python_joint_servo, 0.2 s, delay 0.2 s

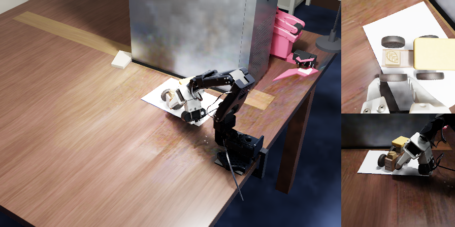R joints 16 -24 55 23 82, 206 -72 35, 48 -25 -84, -48 -88 -1, 40. Camera -382 822 833, 45 -65 -62, -82 -57 0
arm.servo_j([0.272, -0.412, 0.966, 0.395, 1.433])
arm.gripper.move(0.040)

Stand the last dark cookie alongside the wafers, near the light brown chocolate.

arm.servo_j([0.276, -0.313, 0.947, 0.311, 1.440])
arm.gripper.move(0.032)
